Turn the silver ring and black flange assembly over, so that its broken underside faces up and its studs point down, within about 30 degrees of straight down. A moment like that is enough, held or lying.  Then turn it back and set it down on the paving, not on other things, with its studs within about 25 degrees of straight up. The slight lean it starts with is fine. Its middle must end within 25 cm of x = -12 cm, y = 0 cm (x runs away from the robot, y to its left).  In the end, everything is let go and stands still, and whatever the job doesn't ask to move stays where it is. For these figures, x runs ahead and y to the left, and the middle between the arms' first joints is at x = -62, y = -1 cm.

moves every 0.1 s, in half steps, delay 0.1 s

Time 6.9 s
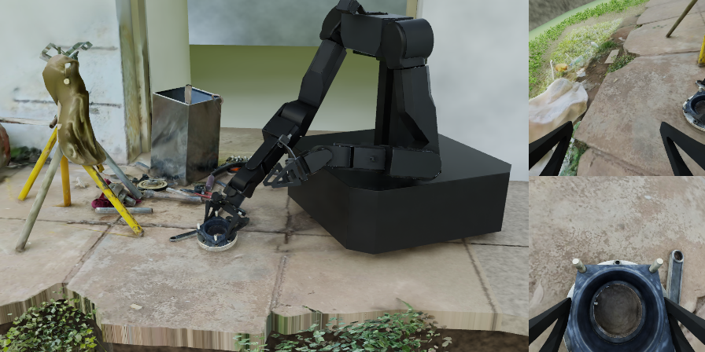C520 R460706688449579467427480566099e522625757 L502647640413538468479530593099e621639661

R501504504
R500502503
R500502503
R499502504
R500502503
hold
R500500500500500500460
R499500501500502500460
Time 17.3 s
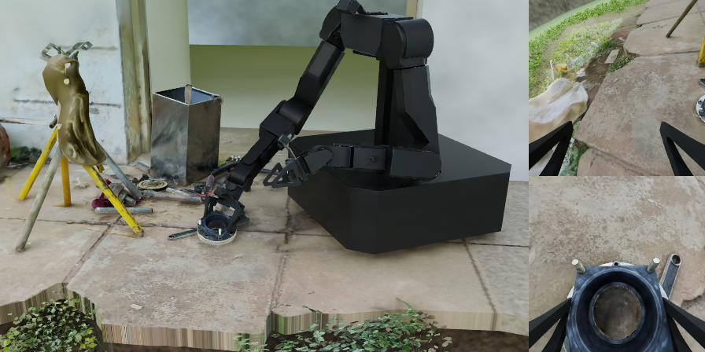C520 R461705698453576455416477549094e519627775 L502647640413538468479530593099e621639661

R485368481501486544490
R475348474500486548490
R475338463495484549490
R481342455494484548490
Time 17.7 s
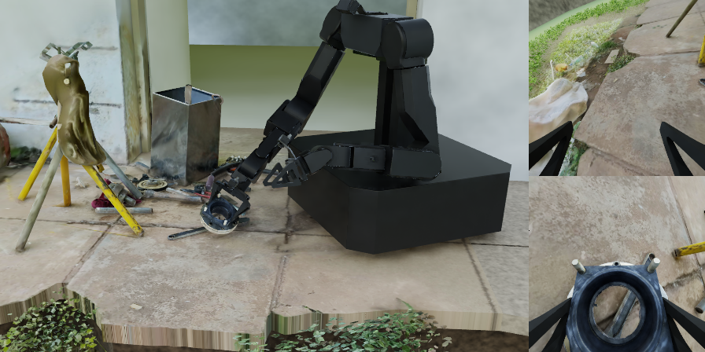C520 R462695704441571462420452536094e522629786 L502647640413538468479530593099e621639661

R492350452494484545490
R492362460498486544490
R488368473500488545490
R485372476501488547490
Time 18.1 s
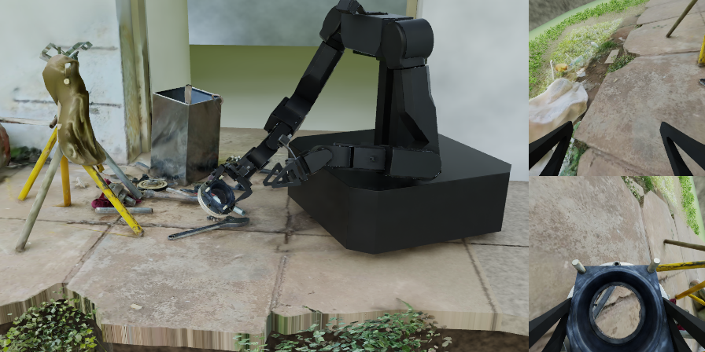C520 R463679701428557461432431523094e520627791 L502647640413538468479530593099e621639661

R480372477500490548490
R478372474498490547490
R473370476498490547490
R476372473498490547490
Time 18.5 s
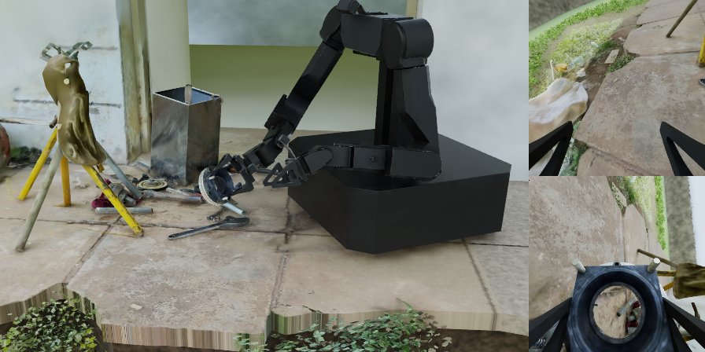C520 R464670703418542461451413509094e518626794 L502647640413538468479530593099e621639661

R482376473497490548490e477482503
R482384476500490548490e480484503
R483394483500492545490
R483400486500494545490
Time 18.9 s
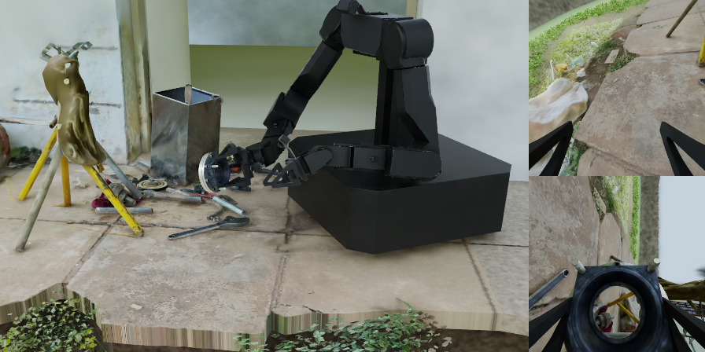C520 R463660701412523457476403496094e516624795 L502647640413538468479530593099e621639661

R480398486500494545490
R476402487501494547490
R475406488502494548490
R476414490502496545490
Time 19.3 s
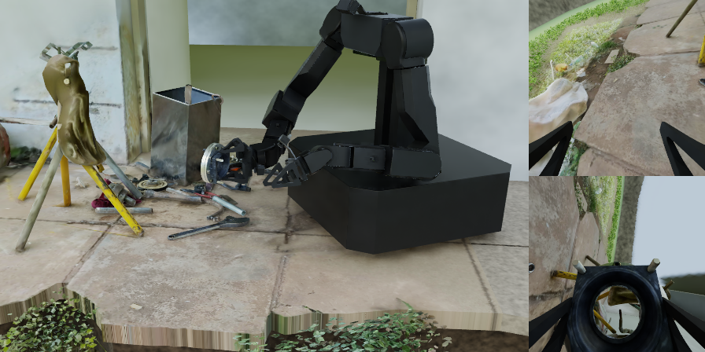C520 R464653701412504453504401486094e514622795 L502647640413538468479530593099e621639661

R479418493502496545490
R479420493502496545490
R477420494502496545490
R476422493502498545490
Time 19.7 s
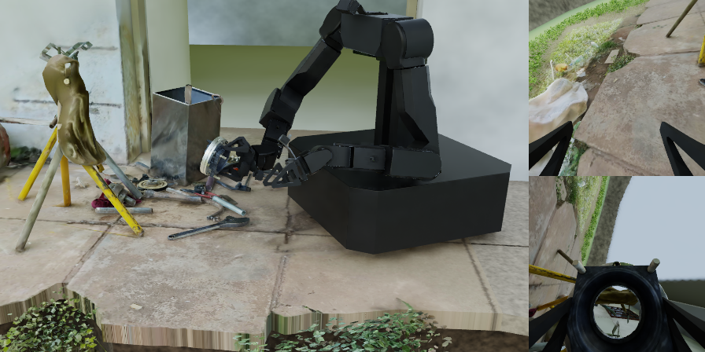C520 R464649701416486448530408476094e511620795 L502647640413538468479530593099e621639661

R477422494502498545490
R477426494504498544490
R477428494504498544490
R476428496504498544490
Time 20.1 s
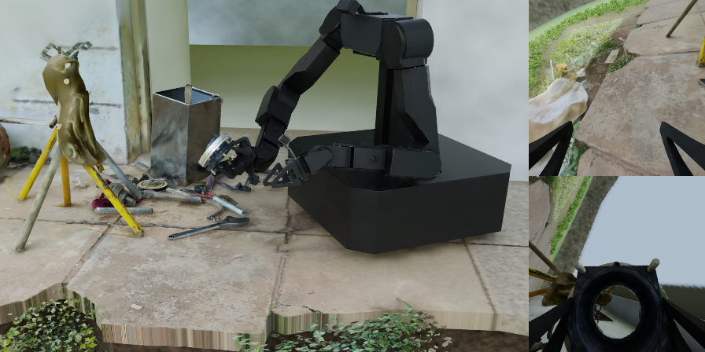C520 R465645701424470443555423468094e508617794 L502647640413538468479530593099e621639661

R477430497504498544490
R477430497502500545490
R477432497504500544490
R479434496504500544490
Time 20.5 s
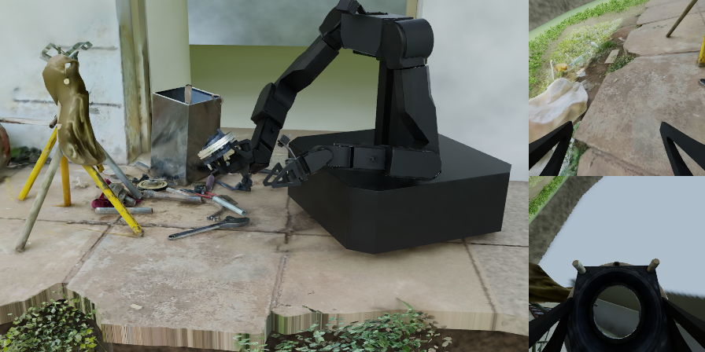C520 R465643701436458436574445462094e505614792 L502647640413538468479530593099e621639661

R480432497502498545490
R477432497504498544490
R476434498504500544490
R477434500502500545490
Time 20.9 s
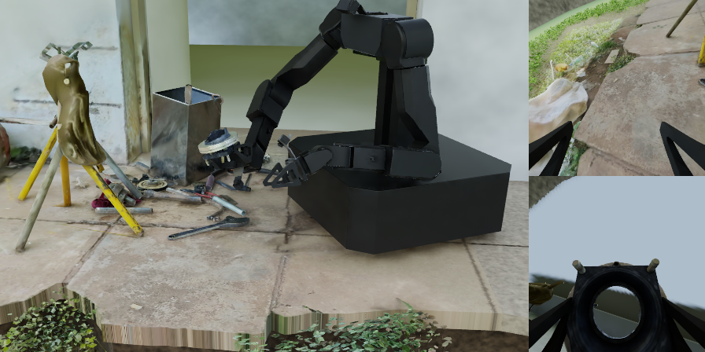C520 R465641700451450429587471460094e502611791 L502647640413538468479530593099e621639661

R479436498504500544490
R479440496497502528490
R479440498489502511490
R480442497486500506490
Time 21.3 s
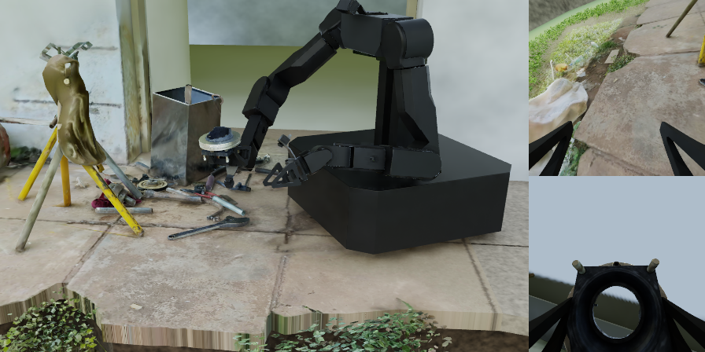C520 R465639701462448424591492460094e500608790 L502647640413538468479530593099e621639661

R483442494487500507490
R482442496487502507490
R482442496487502507490
R486448494487500507490
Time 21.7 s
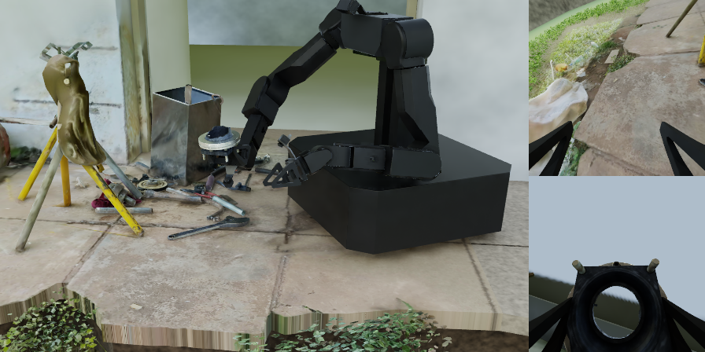C520 R464638701463447424591493460094e499607791 L502647640413538468479530593099e621639661

R490464496490500504490
R497486497
R503498497
R506500497
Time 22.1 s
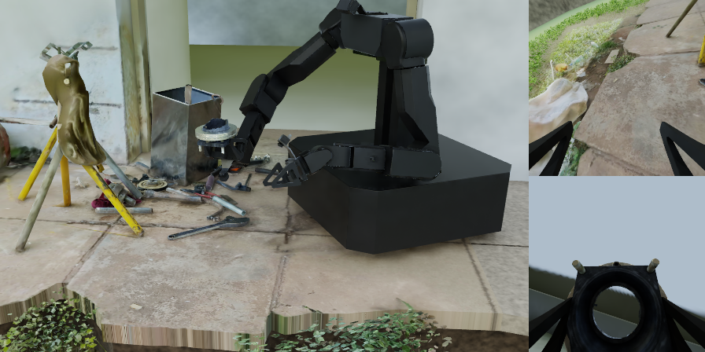C520 R462632700464443427591494460094e498606790 L502647640413538468479530593099e621639661

R503500497
R503500497
hold
hold
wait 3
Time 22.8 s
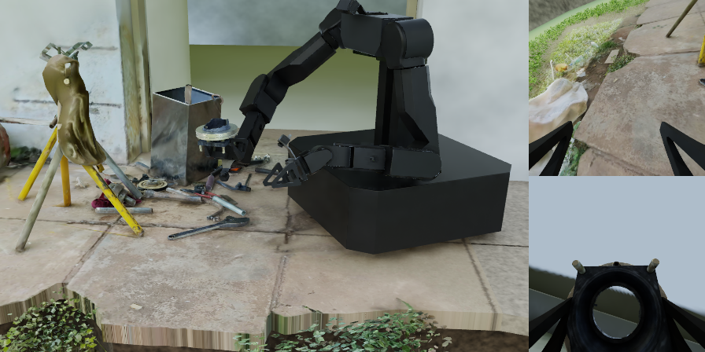C520 R462632700464442427592493460094e498606790 L502647640413538468479530593099e621639661

hold
R500506500495500483490
R500508497488500467490
R503512494483502463490
R509508489483500463490
R510506485483498463490
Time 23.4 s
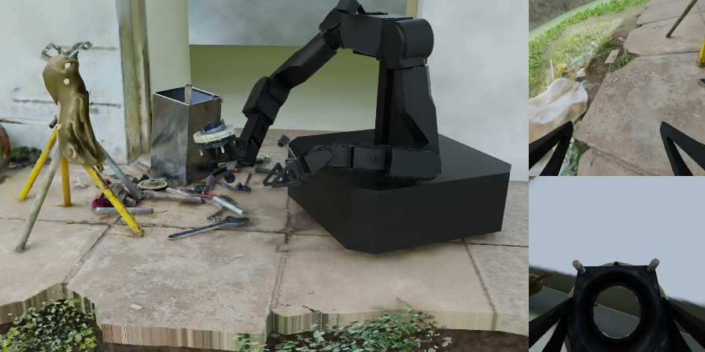C520 R461634700450445433587471460094e500609791 L502647640413538468479530593099e621639661

R510502487482498464490
R507504490482498464490
R509504489482498464490
R510506487483498463490
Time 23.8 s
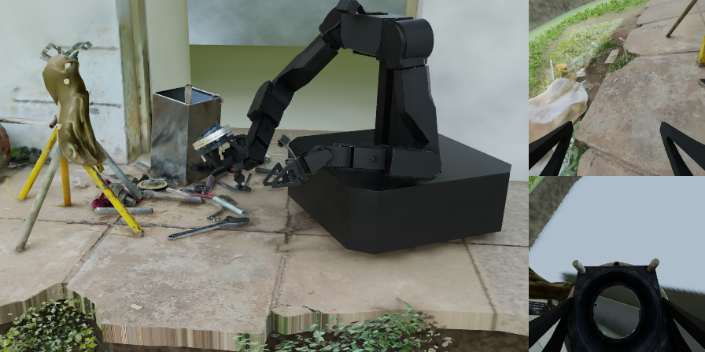C520 R461636699436453440575445463094e503612791 L502647640413538468479530593099e621639661

R513504485481496463490
R516502485481496463490
R514502483481496463490
R516502482481496466490
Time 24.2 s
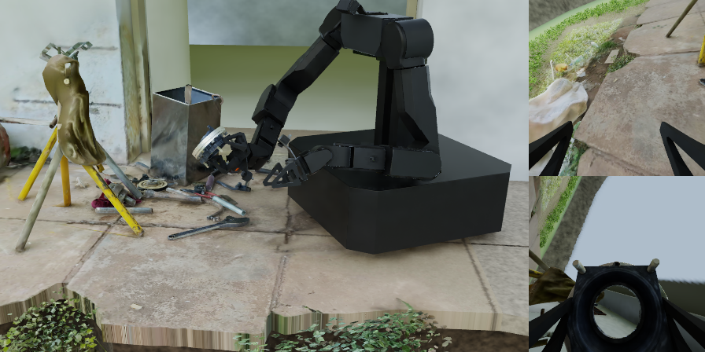C520 R461640699422467447554422469094e507616791 L502647640413538468479530593099e621639661

R516502482481496466490
R517502480479496464490
R517500480479496467490
R517502478479496467490
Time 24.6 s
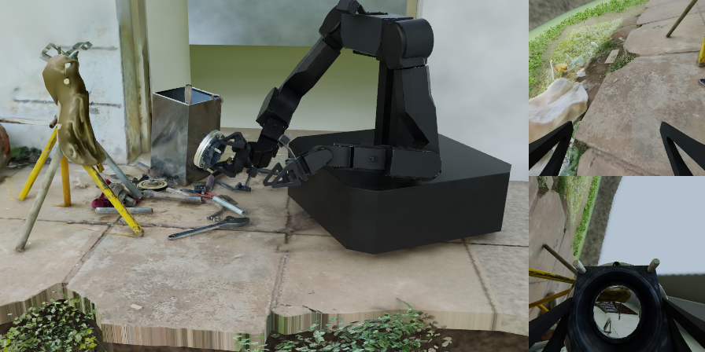C520 R461643698413483453530407478094e510619791 L502647640413538468479530593099e621639661

R517502478479496467490
R517504478478496466490
R517504478478496466490
R516504476479496467490
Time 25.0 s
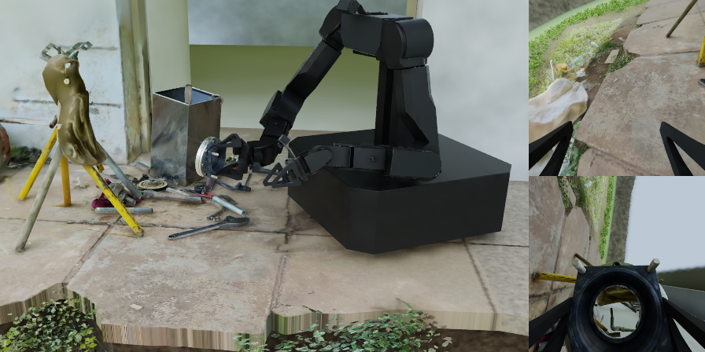C520 R461648697410502457503401489094e513622791 L502647640413538468479530593099e621639661

R514504475478496469490
R514506475476496470490e523520492
R514508475478498469490e524520490
R514514475476500467490
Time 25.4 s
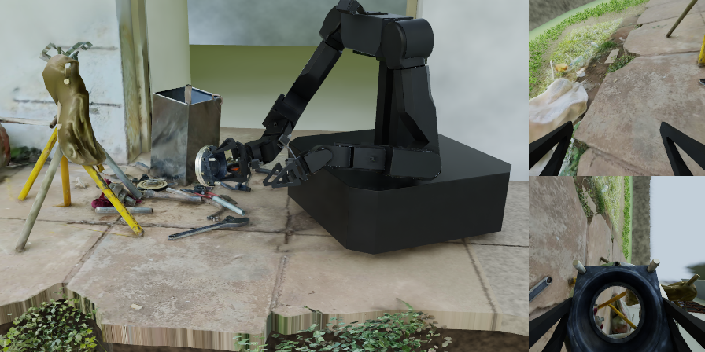C520 R461654696411521460477403501094e516625790 L502647640413538468479530593099e621639661

R513516473476498470490
R510518473476498470490
R507528476479500470490
R507538479481502469490
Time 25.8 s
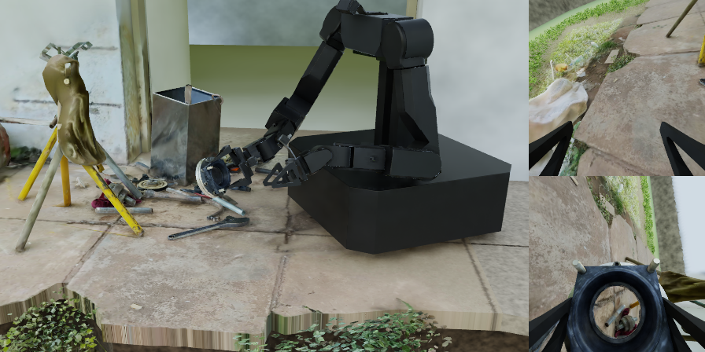C520 R463661693417538459453413515094e520628787 L502647640413538468479530593099e621639661

R507542479481502469490
R507546476481502469490
R504548476479504470490
R503552477479504470490
